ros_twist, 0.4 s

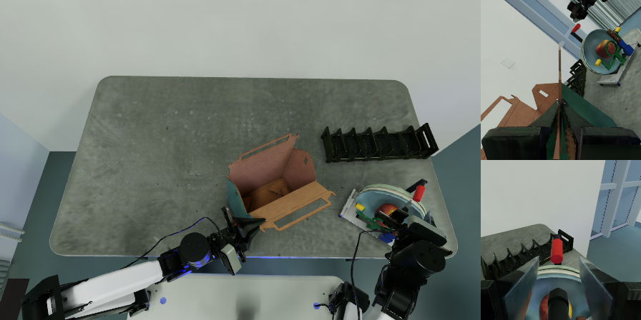R 218 -438 288, 82 -53 -22, -54 -84 0, 44. L 187 -49 258, 47 -88 -2, -55 -28 -79, 2. Camera 15 13 959, 44 -1 -90, 2 -100 2

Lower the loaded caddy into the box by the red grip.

right_twist: {linear: {x: 0.000, y: 0.000, z: 0.000}, angular: {x: 0.00, y: 0.00, z: 0.00}}
right_gripper: {position: 0.044}
left_twist: {linear: {x: -0.015, y: -0.008, z: -0.033}, angular: {x: 0.32, y: -0.62, z: -0.01}}
left_gripper: {position: 0.000}
